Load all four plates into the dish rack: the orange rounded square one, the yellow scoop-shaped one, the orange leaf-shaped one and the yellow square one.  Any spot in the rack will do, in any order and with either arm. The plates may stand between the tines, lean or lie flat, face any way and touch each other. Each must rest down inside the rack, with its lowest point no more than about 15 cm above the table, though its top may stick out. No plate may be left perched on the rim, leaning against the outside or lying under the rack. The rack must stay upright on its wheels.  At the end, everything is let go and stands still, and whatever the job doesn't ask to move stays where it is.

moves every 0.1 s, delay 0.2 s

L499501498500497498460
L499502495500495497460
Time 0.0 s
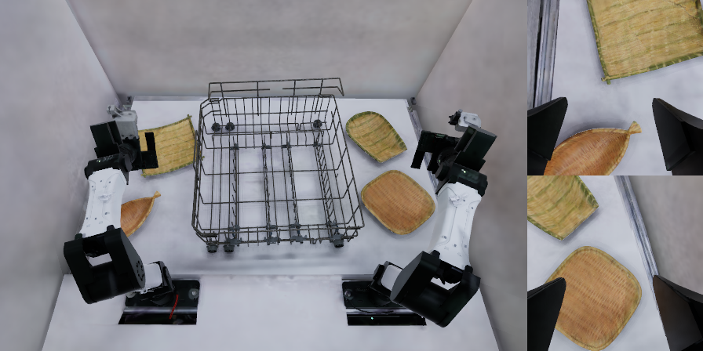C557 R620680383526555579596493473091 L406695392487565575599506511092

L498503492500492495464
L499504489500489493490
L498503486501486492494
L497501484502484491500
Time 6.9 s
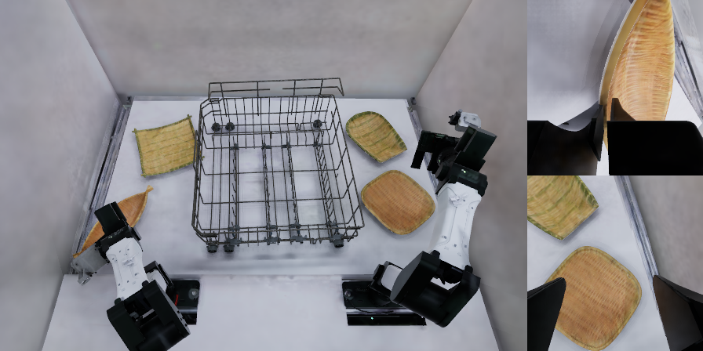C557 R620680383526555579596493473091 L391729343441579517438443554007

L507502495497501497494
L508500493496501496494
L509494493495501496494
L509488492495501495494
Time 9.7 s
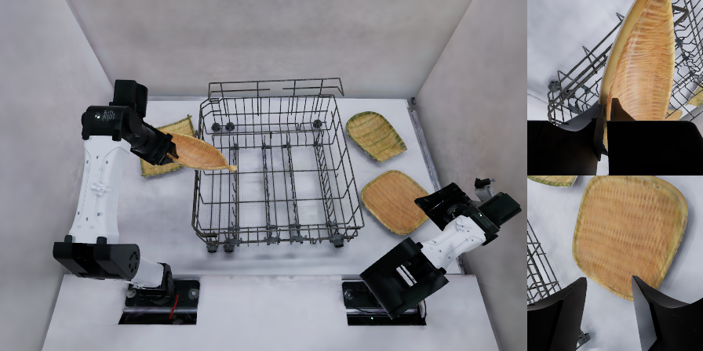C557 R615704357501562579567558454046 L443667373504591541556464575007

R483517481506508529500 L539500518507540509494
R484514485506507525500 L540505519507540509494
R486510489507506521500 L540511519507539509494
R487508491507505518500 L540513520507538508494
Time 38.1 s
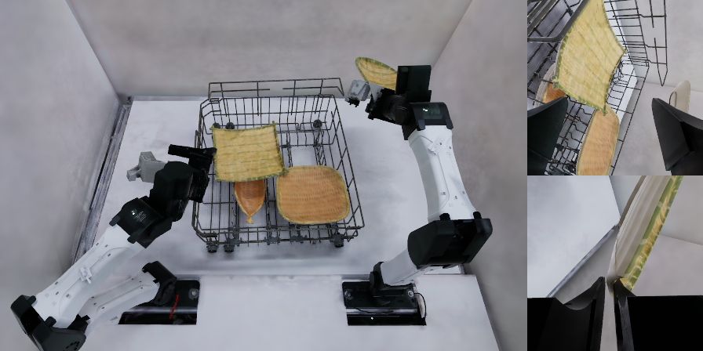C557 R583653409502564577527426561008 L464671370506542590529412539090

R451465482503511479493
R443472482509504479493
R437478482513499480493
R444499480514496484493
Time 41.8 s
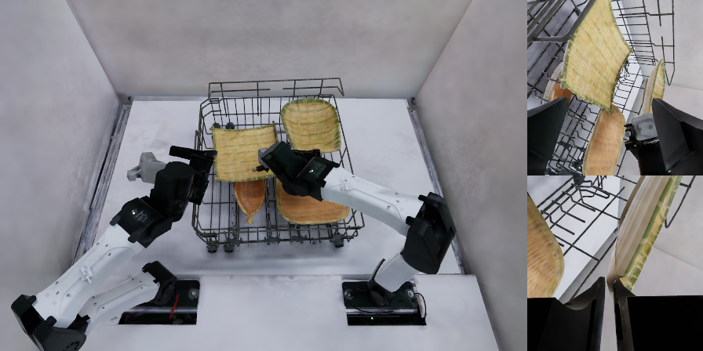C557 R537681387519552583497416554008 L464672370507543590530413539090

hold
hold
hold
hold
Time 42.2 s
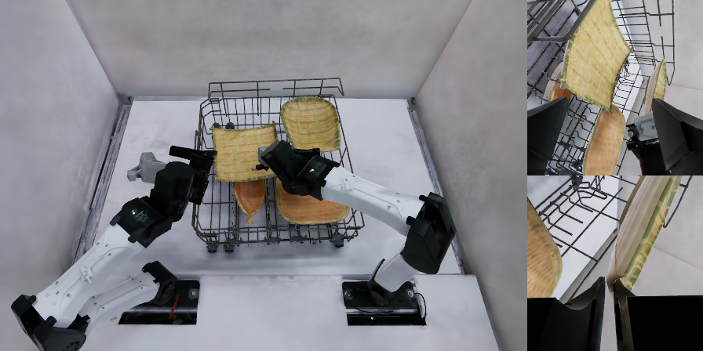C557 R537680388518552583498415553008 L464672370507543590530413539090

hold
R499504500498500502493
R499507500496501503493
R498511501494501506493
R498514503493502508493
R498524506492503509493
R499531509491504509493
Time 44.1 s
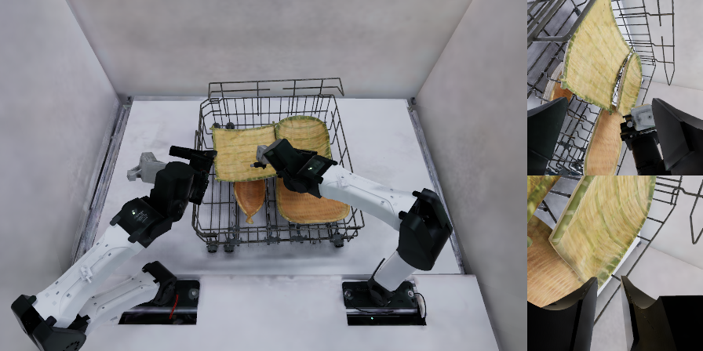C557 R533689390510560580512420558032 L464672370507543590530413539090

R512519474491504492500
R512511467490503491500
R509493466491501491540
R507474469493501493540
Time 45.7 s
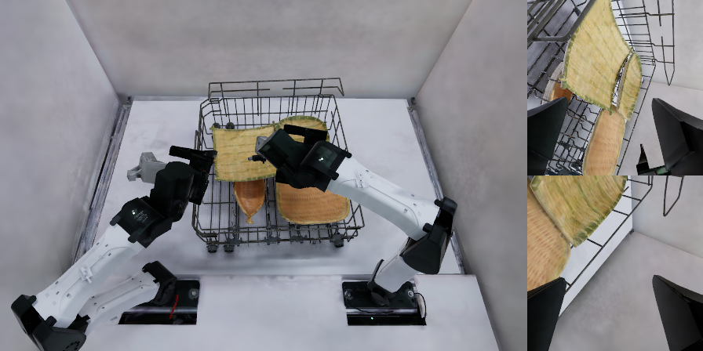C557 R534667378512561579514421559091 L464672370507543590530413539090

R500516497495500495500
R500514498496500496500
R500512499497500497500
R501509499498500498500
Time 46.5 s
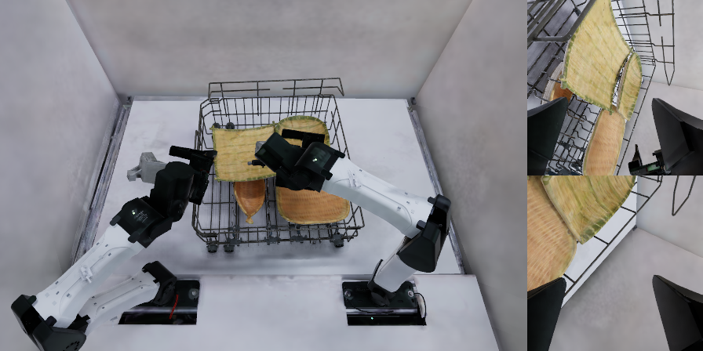C557 R534671378515563576510422562091 L464672370507543590530413539090

hold
hold
hold
hold
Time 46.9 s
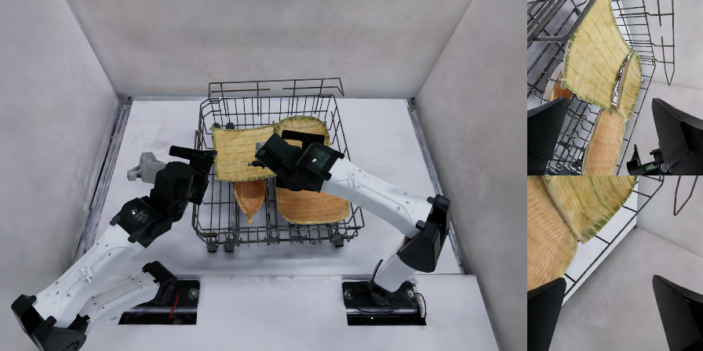C557 R534671377516563576510423563091 L464672370507543590530413539091

hold
hold
hold
hold
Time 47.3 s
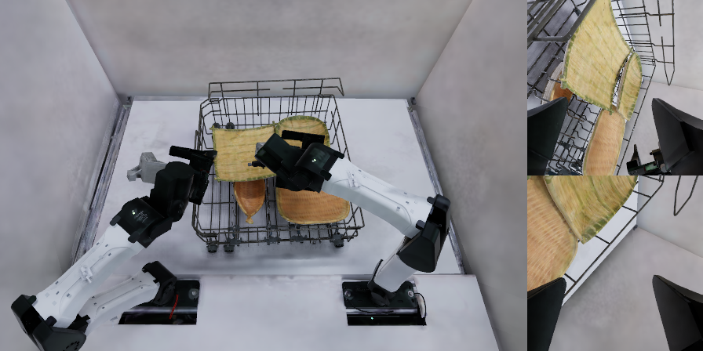C557 R534672377516563576510423563091 L464672370507543590530413539091

hold
hold
hold
hold
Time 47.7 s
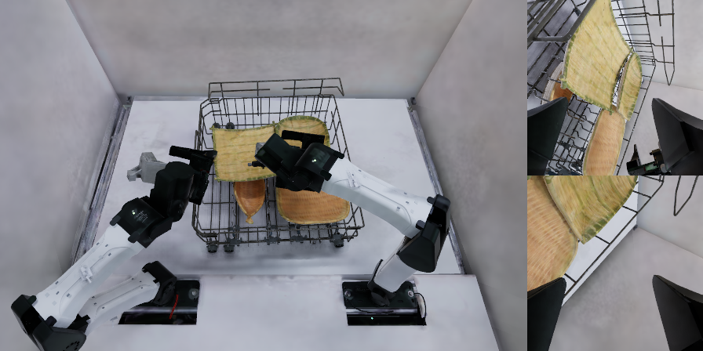C557 R534672377516563576510423563091 L464672370507543590530413539091

hold
hold
hold
hold
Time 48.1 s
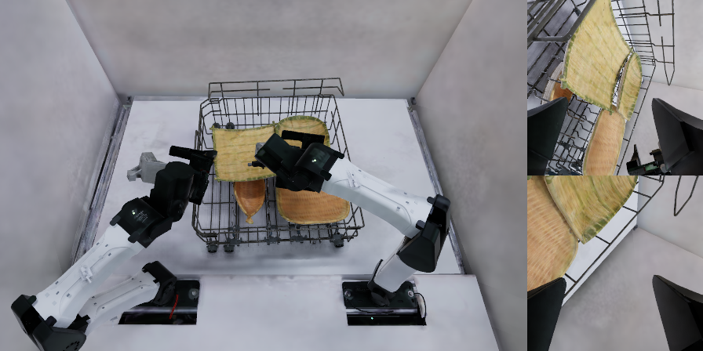C557 R534672377516563576510423563091 L464672370507543590530413539091

done
